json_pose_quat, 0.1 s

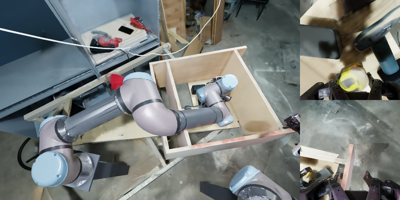R 294 -466 347, 19 -19 -96, -86 -50 -7, 64. L 588 -274 47, 24 -11 -96, 37 93 -2, 67. Camera 74 18 966, 41 15 -90, 19 -98 -8
{"right": {"position": [0.294, -0.466, 0.347], "rotation": [0.035, 0.856, -0.500, 0.130], "gripper": 0.064}, "left": {"position": [0.588, -0.274, 0.047], "rotation": [0.128, 0.188, 0.973, -0.034], "gripper": 0.067}}

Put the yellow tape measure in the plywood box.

{"right": {"gripper": 0.063}, "left": {"position": [0.581, -0.291, 0.004], "rotation": [0.132, 0.225, 0.965, -0.029], "gripper": 0.027}}
